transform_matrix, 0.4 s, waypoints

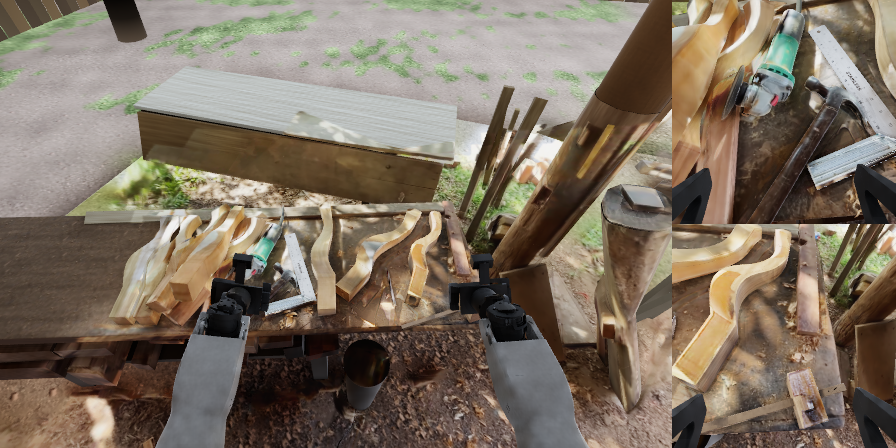R 596 -281 201, 79 -8 -61, 2 -99 14, 89. L 599 288 190, 76 7 -64, -5 -99 -16, 89. Base. Camera 157 58 929, 66 0 -75, 0 -100 0
right matrix: 0.618 0.016 0.786 0.596 0.121 -0.990 -0.075 -0.281 0.777 0.141 -0.614 0.201; gripper: 0.089
left matrix: 0.644 -0.046 0.764 0.599 -0.149 -0.987 0.066 0.288 0.751 -0.156 -0.642 0.190; gripper: 0.089
base: 0.000 0.000 0.000

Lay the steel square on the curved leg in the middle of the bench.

right matrix: 0.618 0.016 0.786 0.596 0.121 -0.990 -0.075 -0.280 0.777 0.141 -0.613 0.201
left matrix: 0.669 -0.241 0.703 0.603 -0.291 -0.955 -0.051 0.267 0.684 -0.171 -0.709 0.176; gripper: 0.079
